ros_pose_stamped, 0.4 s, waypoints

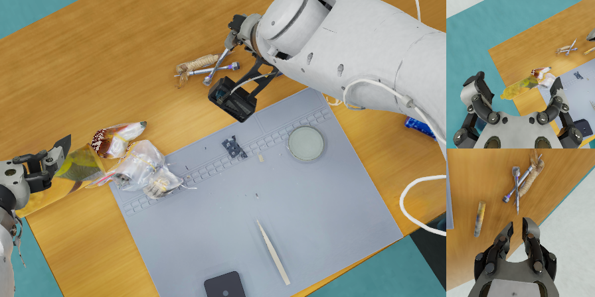R 597 -78 79, 41 22 -89, 57 70 43, 18. L 452 254 215, 79 -10 -61, -15 -99 -3, 121. Camera 224 21 916, 23 -4 -97, -17 -99 0
right_pose: {position: {x: 0.5970, y: -0.0779, z: 0.0790}, orientation: {x: 0.345, y: 0.908, z: 0.178, w: 0.156}}
right_gripper: {position: 0.0181}
left_pose: {position: {x: 0.4516, y: 0.2537, z: 0.2148}, orientation: {x: 0.893, y: -0.073, z: 0.443, w: 0.021}}
left_gripper: {position: 0.1206}

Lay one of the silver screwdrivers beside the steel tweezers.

right_pose: {position: {x: 0.6220, y: -0.0660, z: 0.0217}, orientation: {x: 0.346, y: 0.907, z: 0.172, w: 0.170}}
right_gripper: {position: 0.0175}
